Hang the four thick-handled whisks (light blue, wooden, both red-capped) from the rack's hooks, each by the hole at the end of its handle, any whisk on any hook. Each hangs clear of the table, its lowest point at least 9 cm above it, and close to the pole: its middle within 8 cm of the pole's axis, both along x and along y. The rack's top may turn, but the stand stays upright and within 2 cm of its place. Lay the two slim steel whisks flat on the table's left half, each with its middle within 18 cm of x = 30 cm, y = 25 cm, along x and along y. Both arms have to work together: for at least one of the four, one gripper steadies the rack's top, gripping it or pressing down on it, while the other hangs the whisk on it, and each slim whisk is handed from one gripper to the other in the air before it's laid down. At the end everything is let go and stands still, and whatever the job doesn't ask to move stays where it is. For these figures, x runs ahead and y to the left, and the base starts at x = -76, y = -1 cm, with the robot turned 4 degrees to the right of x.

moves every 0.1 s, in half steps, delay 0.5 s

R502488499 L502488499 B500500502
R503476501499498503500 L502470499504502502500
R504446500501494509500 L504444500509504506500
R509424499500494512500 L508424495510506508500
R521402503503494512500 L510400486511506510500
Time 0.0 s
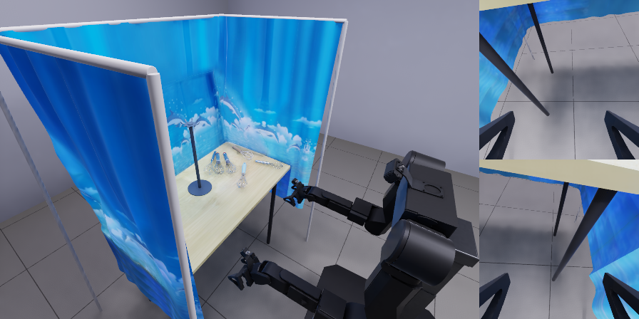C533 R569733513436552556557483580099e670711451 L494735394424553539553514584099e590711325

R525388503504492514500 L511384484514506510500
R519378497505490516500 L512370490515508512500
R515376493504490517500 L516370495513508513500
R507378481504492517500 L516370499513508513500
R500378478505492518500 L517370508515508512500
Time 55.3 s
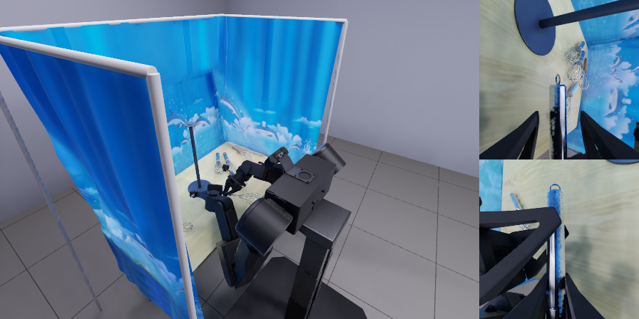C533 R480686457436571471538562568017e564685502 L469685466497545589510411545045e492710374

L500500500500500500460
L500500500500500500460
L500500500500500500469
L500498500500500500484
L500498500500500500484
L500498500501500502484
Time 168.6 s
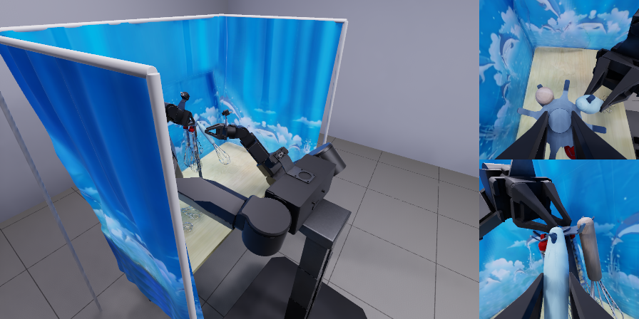C533 R455623500404482478474524593026e556685500 L442612502540562567586500448025e438601399

R494502505503498516490
R497500505503500513490 L503502500
R498500504502500509490 L503502500
R501502504 L503502500
L503502500
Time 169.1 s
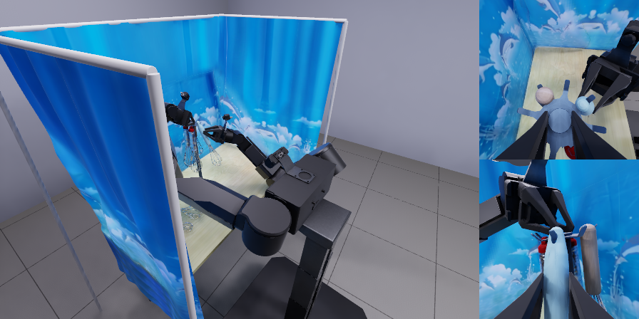C533 R453623501410465473467513593026e555686498 L442612502540562567586500448025e438601399

R503500503500500500521 L503502500
R503498503501500502521 L503502500
R503496503501500502519 L503502500
R502498509 L503502500
R503500510
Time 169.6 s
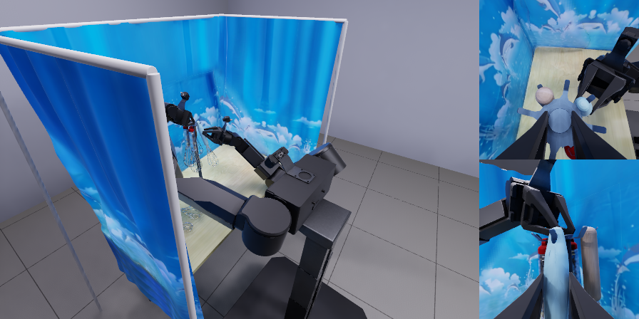C533 R453624501413460472466509594026e554687497 L442612502540562567586500448025e438601399

R502500509
R501500507 L503502500
R499500506 L503502500
R501500504 L503502500
hold
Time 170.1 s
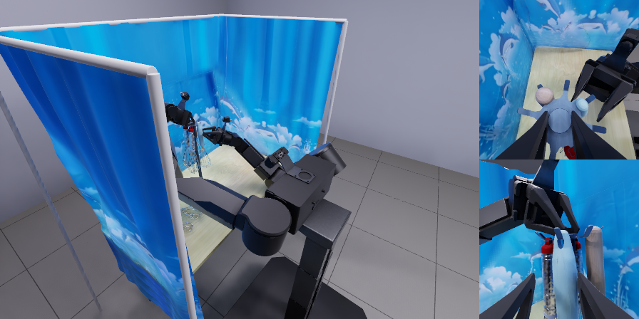C533 R452624500413461471465508593045e554687497 L442612502540562567586500448025e438601399

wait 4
L503502500
R507502502
R512506505
R527506511
R542512520498504501500
R534510516
R530502509501504502500 L503502500
R531494506 L504502499
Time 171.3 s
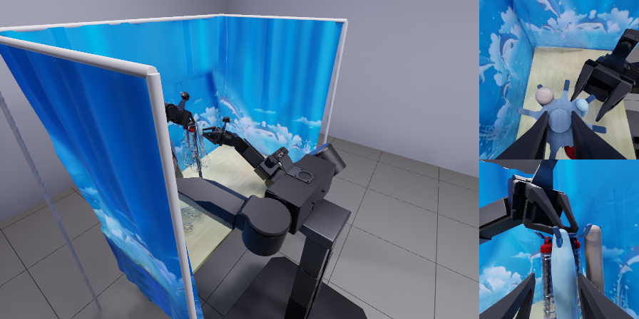C533 R452624500413461471465509593045e555687497 L442612502540562567586500448025e438601399

R534496510503504500500 L504502499
R527502511 L506502501
R524498507503504500500 L508502501
R521496506 L508502501
R521496506504504502500 L507502499
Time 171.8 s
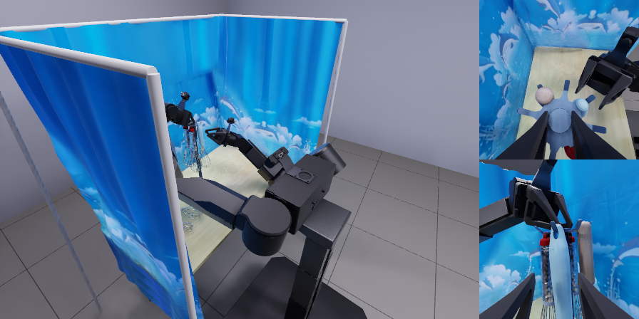C533 R459625503413460473466509594045e560689497 L442612502540562567586500448025e438601399

R515498503 L508502501
R511500501 L510502500
R507500499 L511502501
R506500501 L510502500
R506500501 L507500499
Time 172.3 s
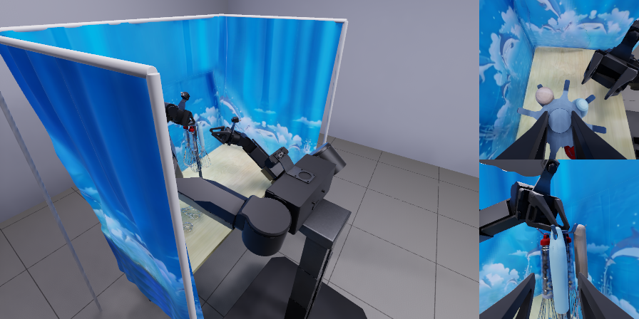C533 R463626505412461475469508595045e563689497 L442612502540562567586500449025e438601399

R506500501 L506500498
R506500501 L503500497
hold
hold
hold
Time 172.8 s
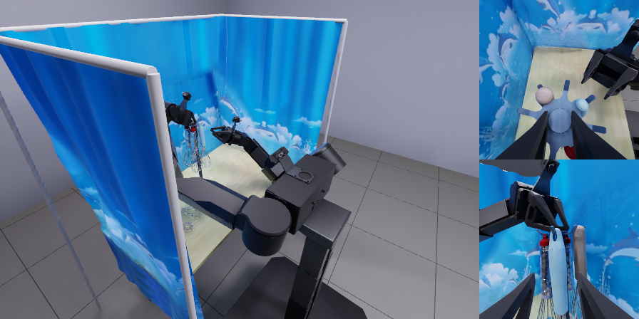C533 R464626505412461475470507595045e564690497 L444613503540563567586500449025e438601399

hold
hold
hold
L500500500500500500514
hold
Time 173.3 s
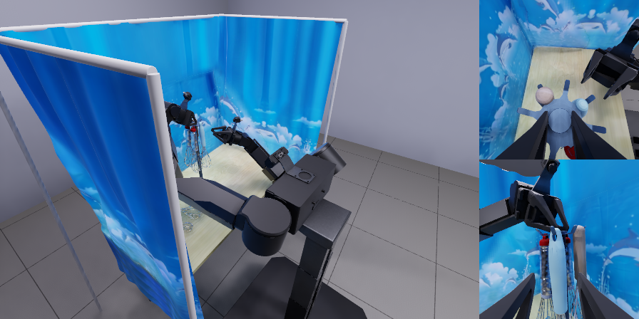C533 R464626506411461475470507595045e565690497 L445613503540563567586500448025e438601399

hold
L503500500500500500492
L503500500500500500492
L503500500500502500494
L506500501
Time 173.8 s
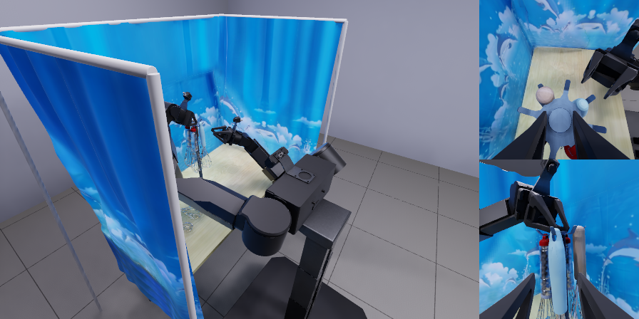C533 R464626506411461475470507595045e565690497 L444613502540563567586500449036e438601399

L504500502
L507500502
L505500503
L504500502
L504492502
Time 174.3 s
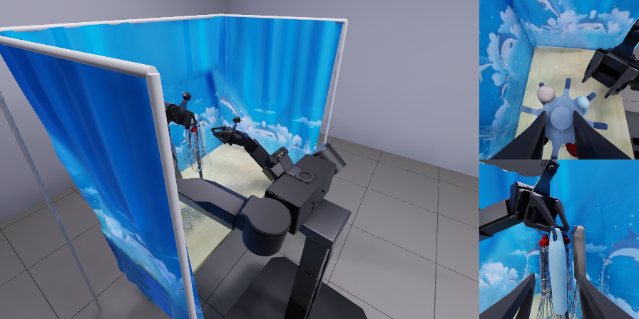C533 R464626506411461475470507595045e565690497 L444613502540563567586500449029e438601398

L507486502
L507468502
L505448503
L508428506503500503500
L509410508507500502500
L512412508508502504500
L512430508508502504500
L512448508508502501500
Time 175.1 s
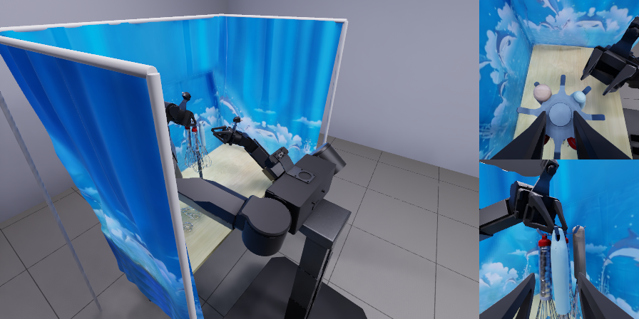C533 R464626506411461475470507595045e565690497 L443613501540565564586498448029e438600399

L512456505507502499500
L514456504509502498500
L515456506510502500500
L517458504508502501500
L515460503507502499500
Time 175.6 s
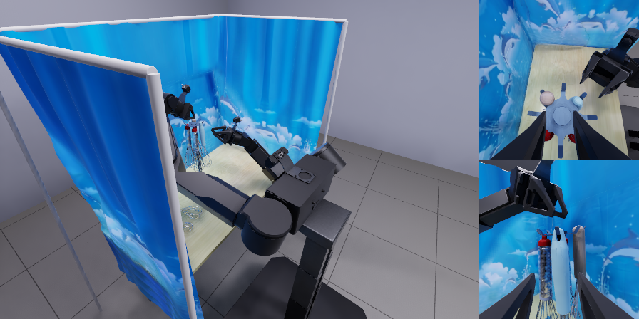C533 R464626506411461475470507595045e565690497 L443605502538567564586500449029e441595402

L513468503
L508484504
L503494503
hold
hold
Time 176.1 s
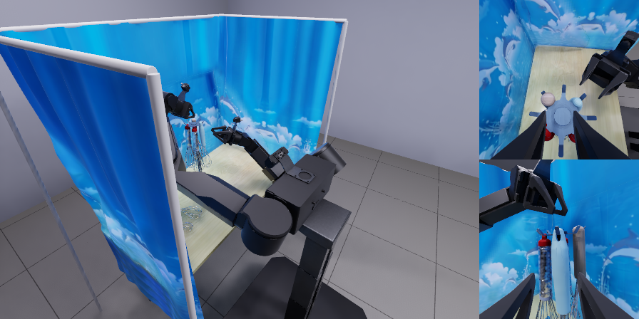C533 R464626506411461475470507595045e565690497 L443602502539565565586500449029e442594402

hold
hold
hold
hold
hold
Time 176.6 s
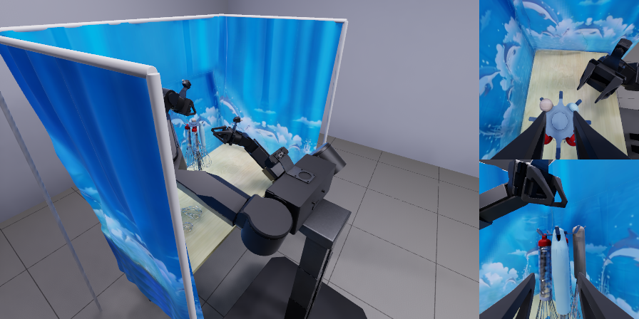C533 R464626506411461475470507595045e565690497 L445600502539565565585501448029e442593402

hold
hold
hold
hold
hold
hold
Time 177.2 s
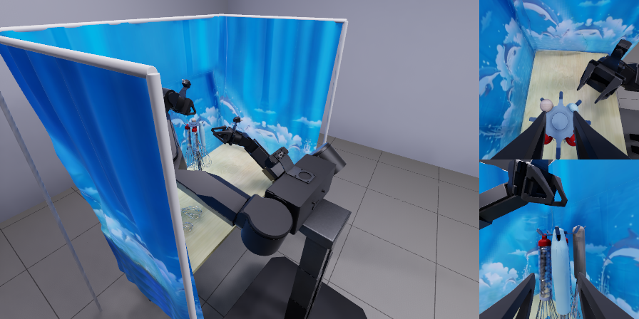C533 R464626506411461475470507595045e565690497 L445600502539564566585501448029e442593402

hold
hold
hold
hold
hold
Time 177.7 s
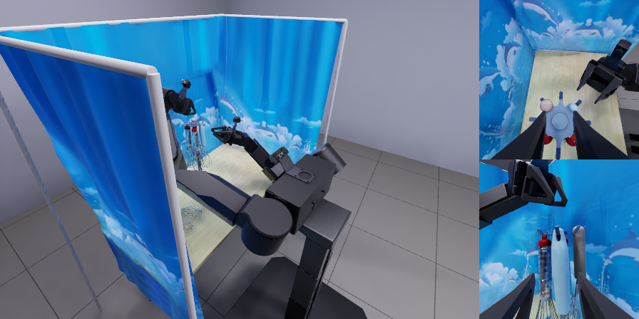C533 R464626506411461475470507595045e565690497 L445600502539564566585501448029e442593402

done
